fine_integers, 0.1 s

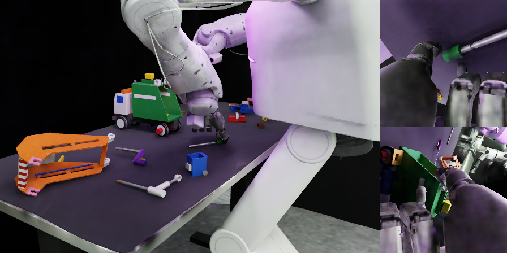R 484 -113 183, -49 68 -54, -81 -15 56, 26, tips -39 -78 199, -35 -109 197, -18 -75 99, 1 -78 91, 19 -87 80. L 275 8 17, -19 -24 -95, 79 -61 0, 36, tips -46 73 198, -43 118 198, -17 75 101, 3 76 93, 21 82 84. Camera -227 922 338, 54 -80 -26, -83 -56 0
48383,-11273,18250,-17879,19777,14543,2593,-3880,-7754,19863,-3520,-10937,19680,-1754,-7481,9922,107,-7846,9063,1927,-8684,8005,27492,767,1736,26736,13128,-4206,3554,-4579,7346,19801,-4340,11755,19834,-1656,7471,10072,283,7555,9267,2061,8250,8415

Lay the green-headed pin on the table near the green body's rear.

48358,-11285,18229,-17896,19790,14541,2772,-3867,-7807,19846,-3519,-10934,19679,-1754,-7481,9921,110,-7842,9067,1927,-8684,8005,27494,682,1596,26715,13141,-4177,3847,-4571,7365,19796,-4329,11728,19826,-1656,7471,10072,283,7555,9267,2061,8250,8415
